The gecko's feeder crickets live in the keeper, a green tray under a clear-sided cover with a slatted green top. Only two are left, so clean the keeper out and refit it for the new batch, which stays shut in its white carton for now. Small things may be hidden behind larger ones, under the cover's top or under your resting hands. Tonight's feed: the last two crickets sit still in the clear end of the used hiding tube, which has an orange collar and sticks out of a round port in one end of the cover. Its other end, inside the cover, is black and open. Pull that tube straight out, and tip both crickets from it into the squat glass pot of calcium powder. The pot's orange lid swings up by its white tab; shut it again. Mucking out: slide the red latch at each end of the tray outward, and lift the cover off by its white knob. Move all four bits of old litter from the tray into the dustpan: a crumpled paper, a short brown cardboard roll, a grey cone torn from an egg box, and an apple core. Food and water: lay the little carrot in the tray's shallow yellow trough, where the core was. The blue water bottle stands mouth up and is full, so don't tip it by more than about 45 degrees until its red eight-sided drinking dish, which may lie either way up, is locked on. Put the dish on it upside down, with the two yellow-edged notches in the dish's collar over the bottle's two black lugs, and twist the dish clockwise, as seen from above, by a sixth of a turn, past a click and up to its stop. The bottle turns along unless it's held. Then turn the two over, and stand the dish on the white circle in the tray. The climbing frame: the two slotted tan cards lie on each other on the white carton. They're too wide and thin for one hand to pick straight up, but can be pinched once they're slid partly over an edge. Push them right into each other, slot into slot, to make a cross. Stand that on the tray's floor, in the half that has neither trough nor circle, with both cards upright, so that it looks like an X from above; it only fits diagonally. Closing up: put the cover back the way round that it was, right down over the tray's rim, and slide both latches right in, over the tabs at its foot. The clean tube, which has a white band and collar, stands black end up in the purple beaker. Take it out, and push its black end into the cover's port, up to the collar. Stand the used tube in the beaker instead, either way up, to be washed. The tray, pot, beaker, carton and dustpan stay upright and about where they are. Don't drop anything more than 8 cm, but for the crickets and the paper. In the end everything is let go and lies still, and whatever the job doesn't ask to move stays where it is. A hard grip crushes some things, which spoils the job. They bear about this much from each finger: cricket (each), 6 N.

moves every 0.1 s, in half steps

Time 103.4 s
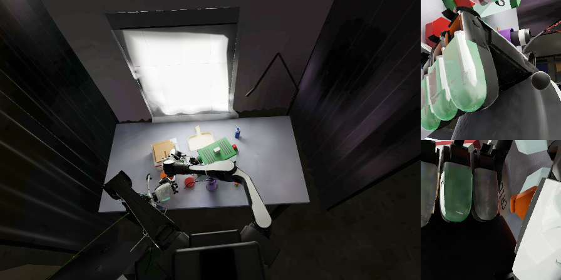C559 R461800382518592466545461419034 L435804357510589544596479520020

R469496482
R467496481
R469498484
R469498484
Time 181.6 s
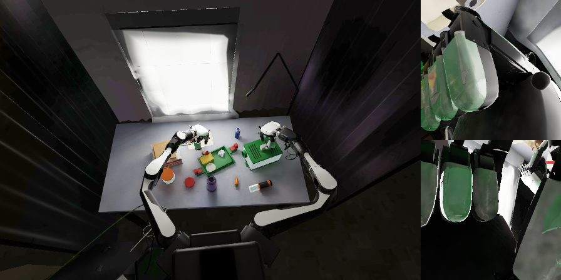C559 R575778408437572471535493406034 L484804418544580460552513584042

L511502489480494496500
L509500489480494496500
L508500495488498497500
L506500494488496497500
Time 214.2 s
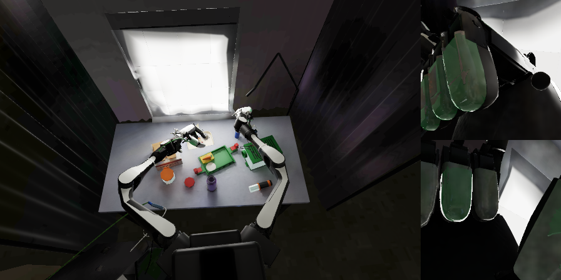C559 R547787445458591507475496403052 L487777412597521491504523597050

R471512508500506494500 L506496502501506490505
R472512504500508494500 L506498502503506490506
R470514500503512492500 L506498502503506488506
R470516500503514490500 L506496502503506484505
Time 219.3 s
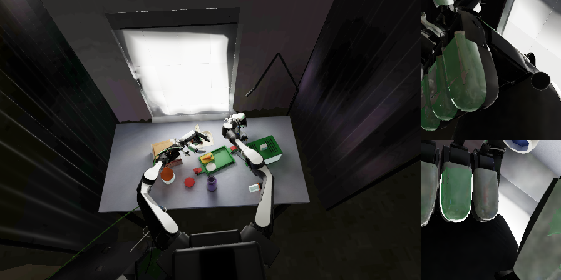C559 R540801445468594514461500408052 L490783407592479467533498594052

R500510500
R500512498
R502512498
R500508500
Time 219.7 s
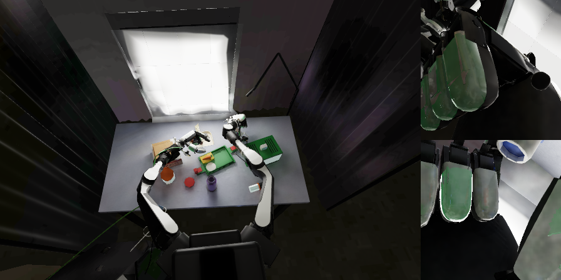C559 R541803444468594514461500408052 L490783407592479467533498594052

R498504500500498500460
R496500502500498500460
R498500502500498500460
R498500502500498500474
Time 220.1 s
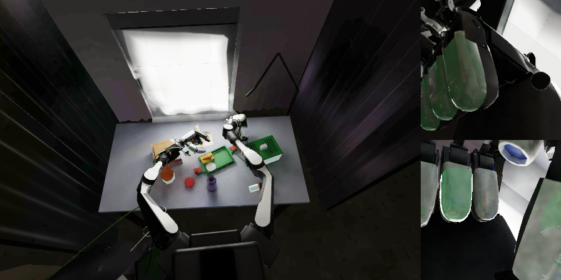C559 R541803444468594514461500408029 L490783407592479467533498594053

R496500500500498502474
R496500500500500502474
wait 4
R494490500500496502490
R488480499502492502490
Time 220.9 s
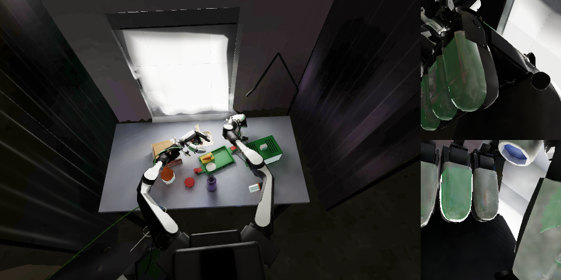C559 R540803444467593513463500407029 L490783407592479467533498594053

R484472497504490502490
R490466499506490502490
R498470502504494502490
R498474498506492502490
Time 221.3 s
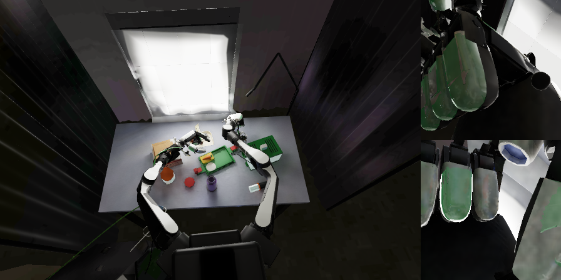C559 R536799443463592513470501405029 L490783407592479467533498594053

R490478493506488504490
R487478487506484502490
R487478487506484504490
R492482493506488502490
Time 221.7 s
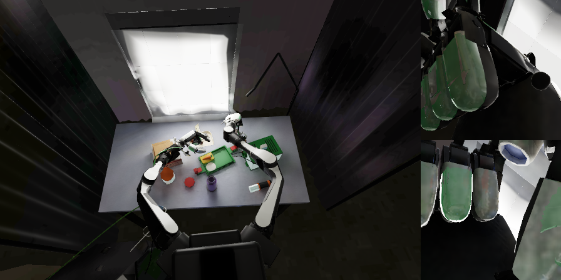C559 R532796441459590512479503402029 L490783407592479467533498594053

R495484492506490502490
R491484485506488502490
R491484481506486502490
R490484479504486502490
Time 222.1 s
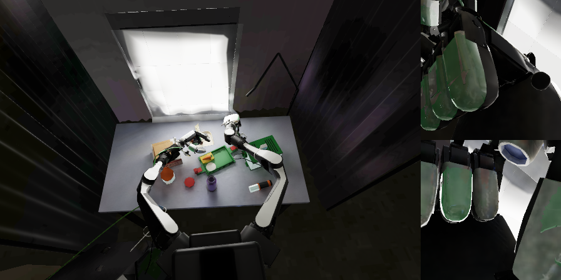C559 R529794438455589511487506401029 L490783407592479467533498594053

R490484479504486502490
R495488486504490502490
R495486486504492502490
R495484482504492502490
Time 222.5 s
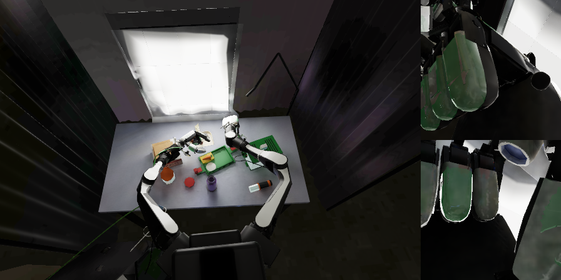C559 R527792434452587509494507400029 L490783407592479467533498594053

R492484479506490502490
R490482479506488502490
R492482477506488500490
R492484477504490502490
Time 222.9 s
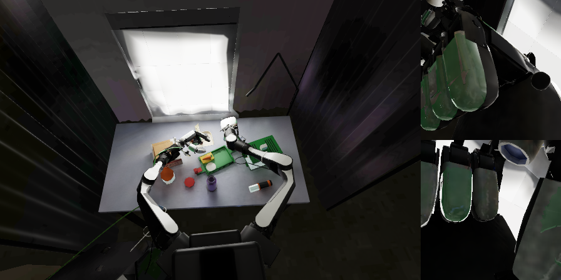C559 R523789430450586508501510400029 L490783407592479467533498594053

R495486482504492502490
R493486481504492502490
R493484481506490500490
R490482479506490502490
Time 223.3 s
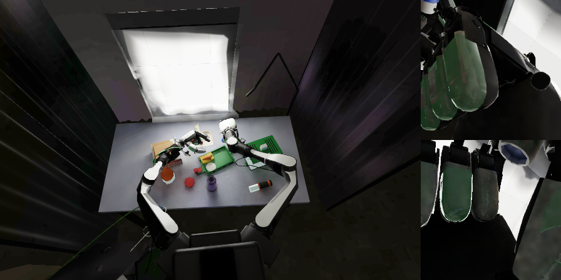C559 R521787426447585506507512401029 L490783407592479467533498594053

R490482477504490502490
R490484477504490502490
R490482479506490502490
R490482479506490502490
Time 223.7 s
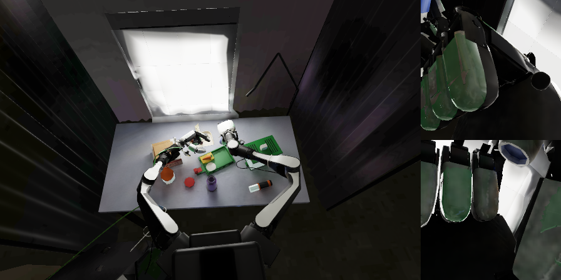C559 R518785422445584505513514402029 L490783407592479467533498594053

R493484483504492502490
R491484483504492502490
R491482483504492502490
R487482481506492502490
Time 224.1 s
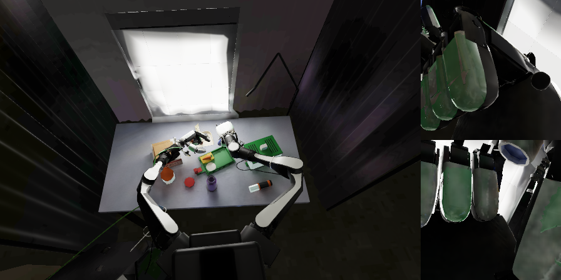C559 R516783418443582502519516403029 L490783407592479467533498594053

R485482481506492502490
R486482479506490502490
R486482479504490502490
R487482481504490502490
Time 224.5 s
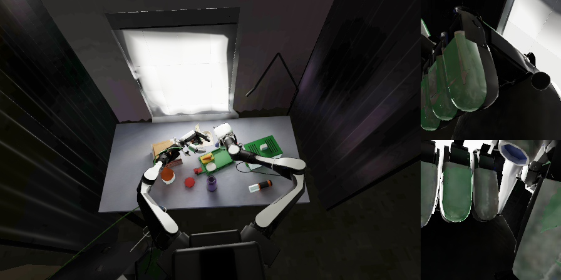C559 R512780413441581500525518405029 L490783407592479467533498594053

R487484483504492502490
R489484485506494502490
R489484487506494502490
R491486487504494502490
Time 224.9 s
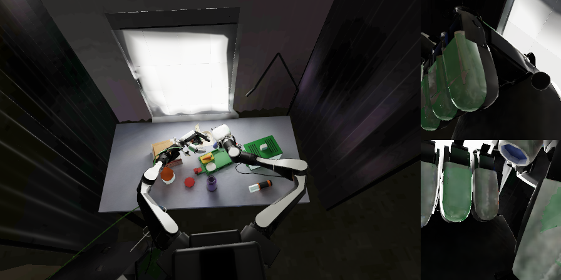C559 R509778410440580499529520407029 L490783407592479467533498594053

R493488489504494502490
R495488492504494500490
R495488492
R494490494502496502490
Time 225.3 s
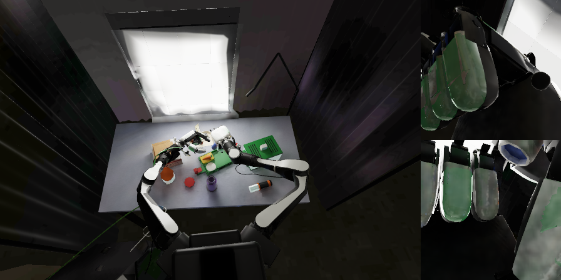C559 R508777407439579497532521408029 L490783407592479467533498594053

R492490493
R496490496504496500490
R496490496
R496490496504498500490
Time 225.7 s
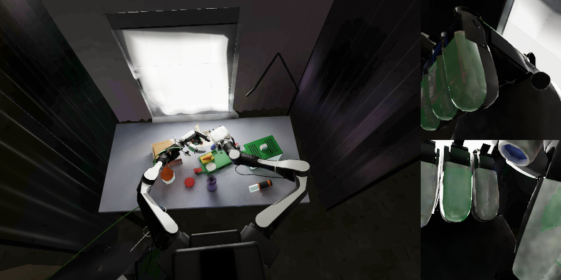C559 R506776406439579496534522409029 L490783407592479467533498594053

R496492496
R496492496504496500490
R496490498
R498490498504498500490
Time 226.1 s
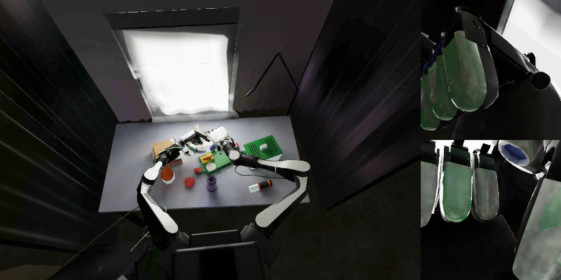C559 R505775405438578496536523410029 L490783407592479467533498594053

R496492496502498502490
R496490496
R496492496504498500490
R496492498
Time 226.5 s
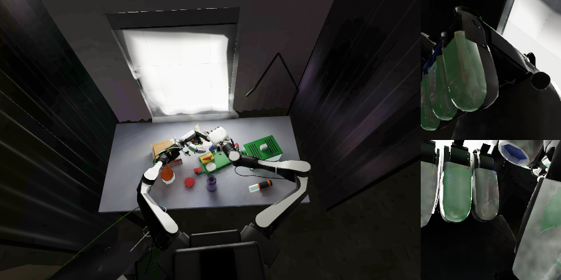C559 R504774403438578495537524410029 L490783407592479467533498594053

R500494500
R504496502
R504496504
R504496504
R504496504
R502496504
hold
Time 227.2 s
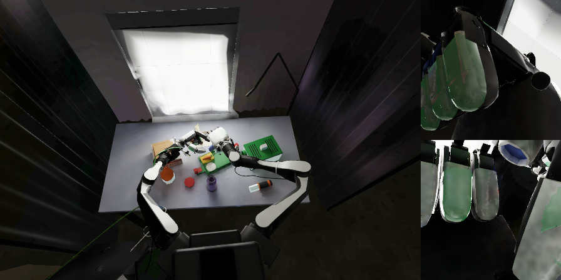C559 R504774403438578495538525411029 L490783407592479467533498594053

hold
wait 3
L513500493
L525502488500504502500
L529500484498506502500
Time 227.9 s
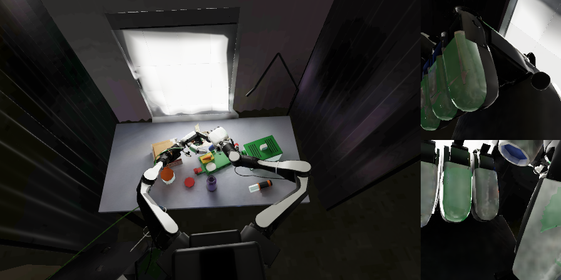C559 R504774403437578496537525411029 L492784406592480467534499594053

L521498490
L517498493
L515500493
L515500493
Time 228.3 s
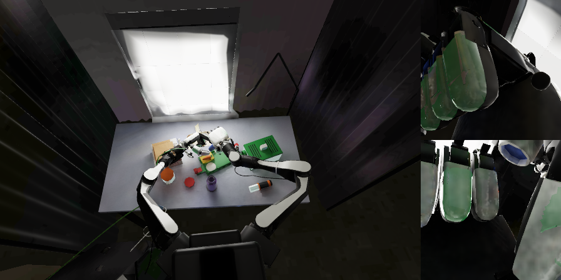C559 R504774403437578496537525411029 L496785404592480465535499594053

L517498493
L514498495
L512498497
L508498497498500498460
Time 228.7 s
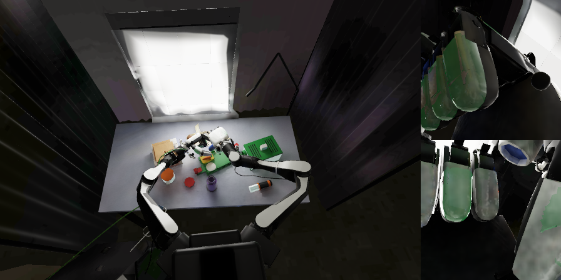C559 R504774403437578496537525411029 L498785403592480465535499594049

L504498498498500498460
L502498500500500500460
L500498500500500500474
L500498500500500500474
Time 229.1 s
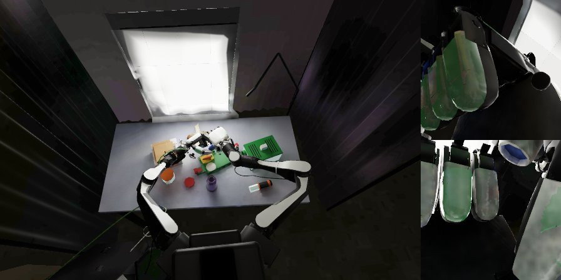C559 R504774403437578496537525411029 L499785403592480465535500594029

L500498500500500500474
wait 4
R500500500500498502530
R502500500500498502530
R504490498500500500525
R505480492498500500516
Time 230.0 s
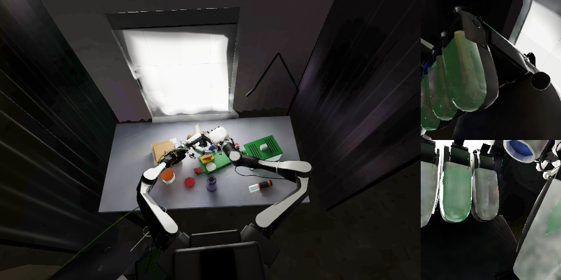C559 R505772404438578496538525411045 L499785403592480465535500594029

R501470490498500502510
R499468490498500502508
R501468490500500502506
R501466490500500504505
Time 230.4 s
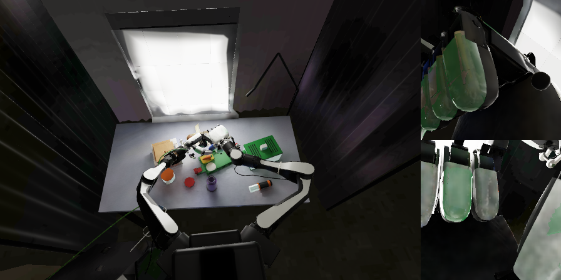C559 R505767402438579495538525411049 L499785403592480465535500594029

R503468492500500504505
R502476494500500502505
R491486489500500500505
R481492483498500500505
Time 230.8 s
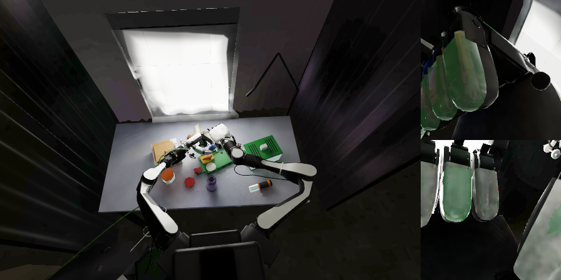C559 R505763401439579497537525411050 L499785403592480465535500594029

R474494478498500500505
R468494473498498500505
R466494473498498498505
R468494475
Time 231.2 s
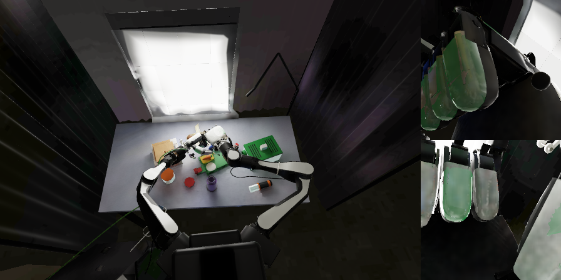C559 R502762398440580496538524410050 L499785403592480465535500594029

R466494475500498498500
R472496478
R474502476498498498511 L496500498496500500490
R476508474498498496511 L490498497494500498490
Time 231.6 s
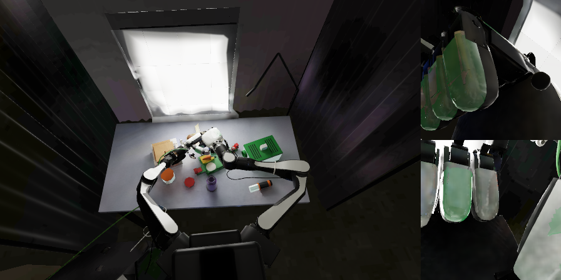C559 R497761394442581496538523411053 L499784403591478466535501594029

R474510472498498494509 L486498497494502498490
R472512470498496494507 L484500497494502498490
R472514468496496494505 L482500499494500500490
R474514468496498494505 L482500499494498500490
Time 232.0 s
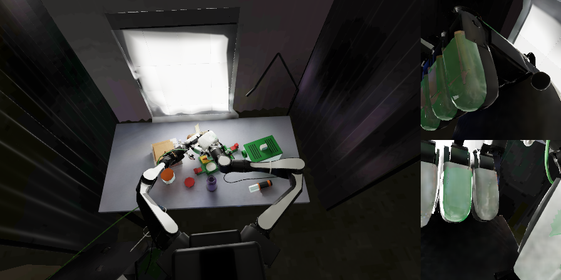C559 R494762389446584496540521411056 L497784402590475466536504593029

R474514470498498494505 L482498499494500500490
R480510476498498496505 L486498501
R482514479498498496511 L488500501496500500490
R482520479498498494511 L488500501494498498490
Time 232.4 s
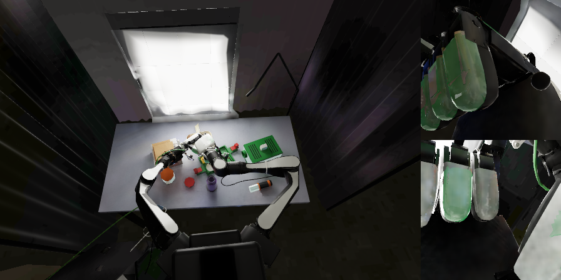C559 R491764386449586496540519411059 L495783402590472467537508593029

R480524476499498492509 L488500499494500498490
R476524474498498494507 L488500501494500498490
R478524476498498494506 L488500503494500498490
R478524476499498492505 L488500501494500498490
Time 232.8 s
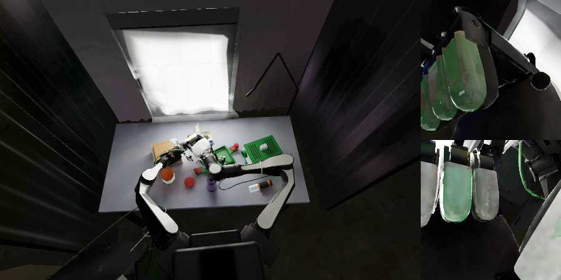C559 R488768382454589495542517411063 L493783402589467468537511592029

R478526476499498492500 L490502499494500500490
R481518483 L492502499
R483520483500498496511 L496502500
R483522483500498494511 L496502502
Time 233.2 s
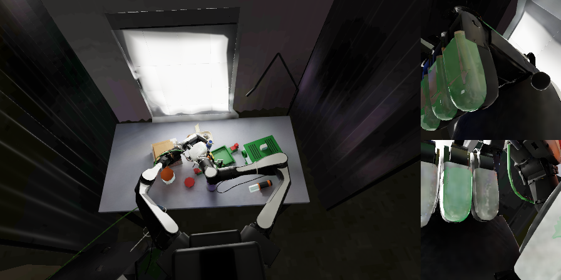C559 R485771379458590495543516411066 L492783402589466469537513592029

R483528481498500494509 L496502502
R480530478498498494507
R479528480498498494506
R479528480498498494505
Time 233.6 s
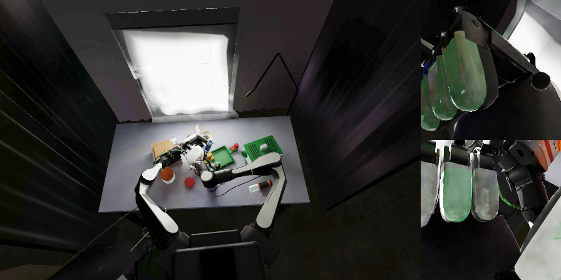C559 R483776376462592495544513411070 L492783402589466469537513592029

R479528480498498494500
R481526483498498494500
R481526483498498494508
R479528484498500496508
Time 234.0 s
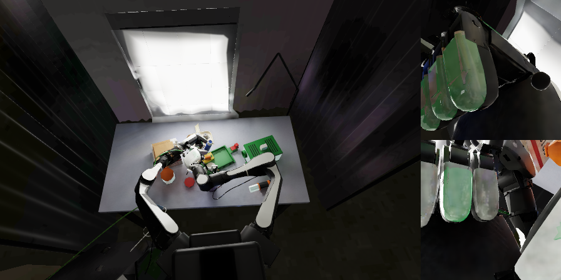C559 R480780374466594495545511411072 L492783402589467469537513592029

R479530482498500496507
R479530482498498494506
R479530482498498494505
R479530484498500494500
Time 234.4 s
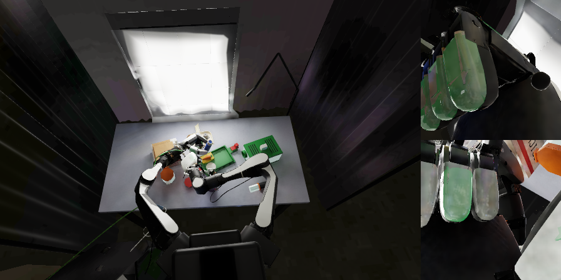C559 R477784371470595495545509411074 L492783402589467469537513592029

R479530482498500494500
R479528482
R479528484498498496500
R481528486498498494500
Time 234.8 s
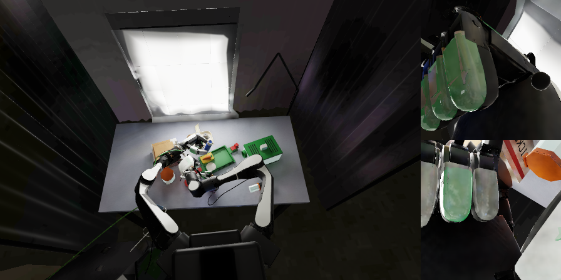C559 R474789369474596494546507411074 L492783402589467469537513592029

R479530486498498494500
R479530484498500496500
R477530484498500496500
R479530484498500494500
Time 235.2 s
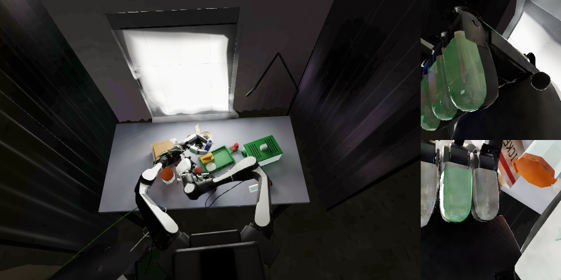C559 R471793367478597494546505411074 L492783402589467469537513592029

R479530486
R479528486498498496500
R481528486
R483526487498498496500
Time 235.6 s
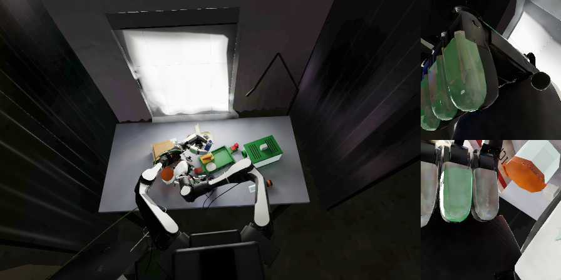C559 R468798366481598494546504411074 L492783402589467469537513592029

R485524489
R485522489498500498500
R485518491
R487518491500500498500
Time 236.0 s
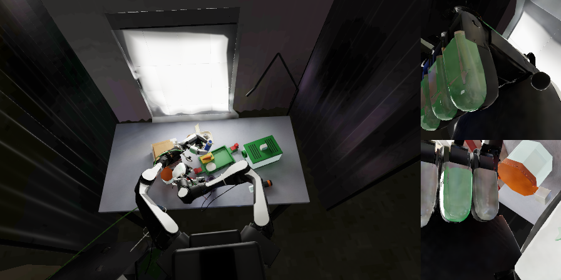C559 R466801365483598494546503411074 L492783402589467469537513592029

R489516491
R491516491498498498500
R491514491
R492512493
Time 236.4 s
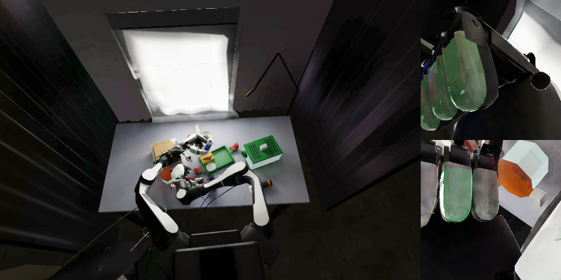C559 R464802364485599494546502411074 L492783402589467469537513592029

R492514493498500498500
R492514493
R490514493
R491514491
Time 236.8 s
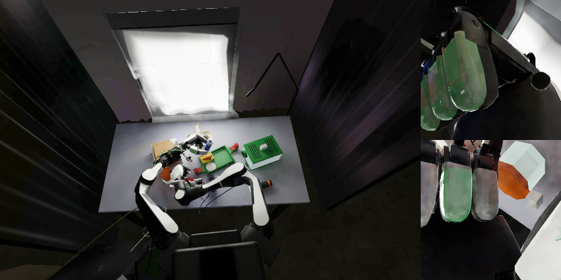C559 R464804364486599494546501411074 L492783402589467469537513592029

R491514491498498500500
R490512493
R490512493498498498500
R492512493
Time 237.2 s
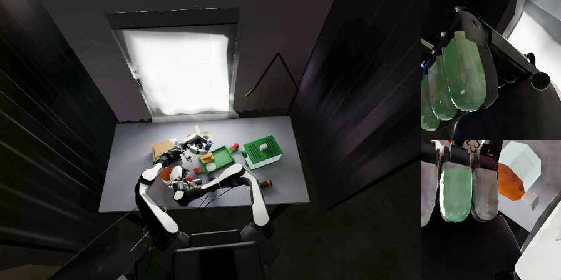C559 R463805363487599494547501412074 L492783402589467469537513592029

R492512493
R494510494
R496508496
R498506496
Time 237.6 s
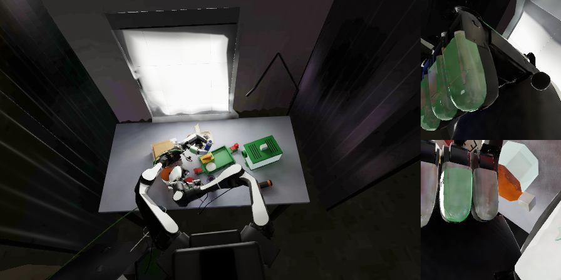C559 R462806362488599494547500412074 L492783402589467469537513592029

R498506496
R498506496
R498506498
R498504498
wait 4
R504506502
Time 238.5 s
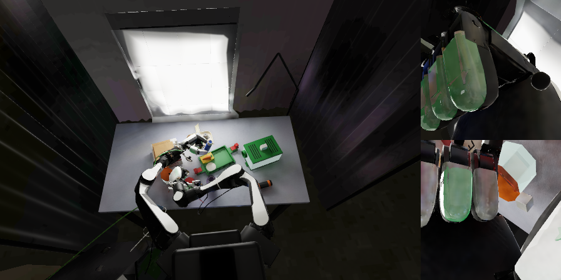C559 R462807362488599493547500412074 L492783402589467469537513592029

R506512504
R510514505
R511514507
R510512507
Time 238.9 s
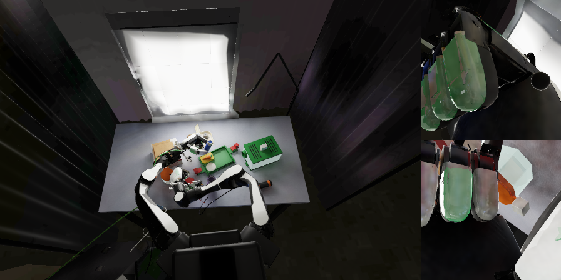C559 R462809362487599493548500412074 L492783402589467469537513592029

R510510507502502500500
R510510507
R508508505
R508508505
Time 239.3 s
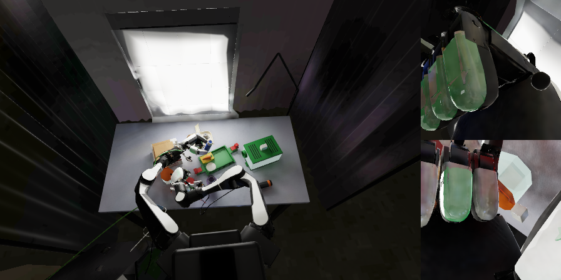C559 R463811363487599494547500412074 L492783402589467469537513592029

R506506504
R506508504
R508508505
R508510505
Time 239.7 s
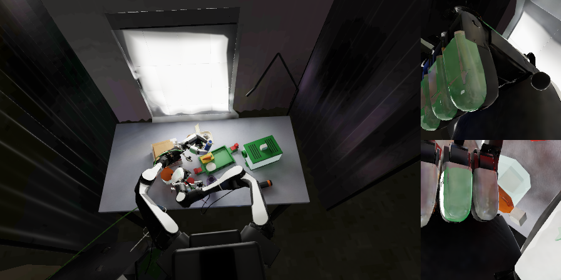C559 R464812363487599494547501412074 L492783402589467469537513592029

R508510505
R508510505
R508508505
R508508507
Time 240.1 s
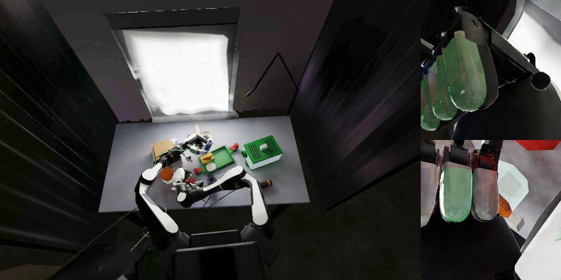C559 R465814364487599494547500412074 L492783402589467469537513592029

R506504504500502500460
R506502504500502498460
R504500502500500498460
R502500502500500500460
